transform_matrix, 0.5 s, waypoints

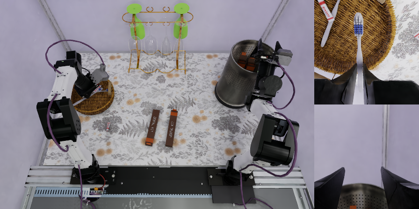R 441 -417 384, 80 -17 57, -21 -98 -1, 61. L 360 365 117, 22 -16 -96, -81 -57 -9, 9. Camera -171 14 943, 50 1 -86, 1 -100 -1
right matrix: -0.558 -0.206 0.804 0.441 0.112 -0.979 -0.173 -0.417 0.822 -0.007 0.569 0.384; gripper: 0.061
left matrix: 0.539 -0.814 0.218 0.360 -0.804 -0.574 -0.158 0.365 0.253 -0.090 -0.963 0.117; gripper: 0.009

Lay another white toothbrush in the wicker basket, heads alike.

right matrix: -0.214 0.023 0.977 0.357 -0.211 -0.977 -0.023 -0.321 0.954 -0.211 0.214 0.332; gripper: 0.062
left matrix: 0.266 -0.952 0.150 0.430 -0.933 -0.293 -0.208 0.369 0.242 -0.084 -0.967 0.047; gripper: 0.000
